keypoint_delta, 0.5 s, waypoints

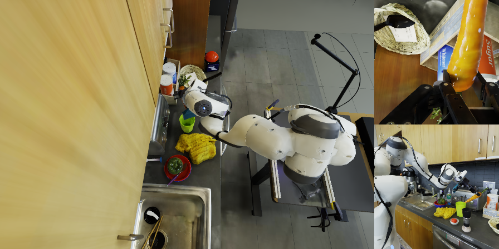R -31 889 659, -27 64 72, -94 0 -35, 33. Camera 1226, 0 89 45, 100 1 0

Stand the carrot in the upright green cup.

R512506420470425532530424558
